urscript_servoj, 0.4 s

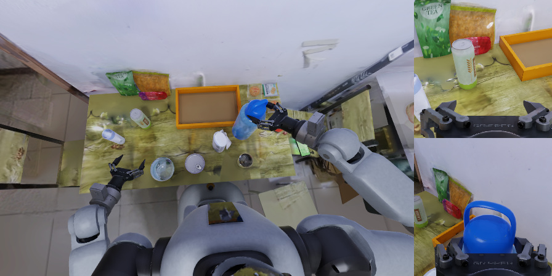R joints -114 11 67 134 73 -25 -8, 423 -178 342, 66 59 -46, 67 -75 -1, 76. L joints 129 -71 -75 -135 -27 30 32, 300 349 191, 78 -21 -59, -27 -96 -2, 102. Camera 160 34 957, 25 -3 -97, -8 -100 1
servoj([-1.9924, 0.1988, 1.1680, 2.3371, 1.2686, -0.4443, -0.1387]) # right
rq_move(66) # right
servoj([2.2521, -1.2353, -1.3084, -2.3646, -0.4735, 0.5289, 0.5502]) # left
rq_move(0) # left

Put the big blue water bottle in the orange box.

servoj([-1.9923, -0.1740, 1.0928, 2.2279, 1.4753, -0.2055, -0.0194]) # right
rq_move(132) # right
